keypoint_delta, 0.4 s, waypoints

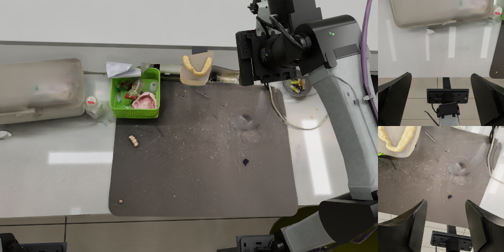R 198 582 354, -12 88 45, 98 2 22, 56. L -361 530 261, -1 87 49, 100 -2 4, 87. Camera 853, 9 92 37, 100 -10 0

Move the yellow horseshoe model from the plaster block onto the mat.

R442511533502493513484492515
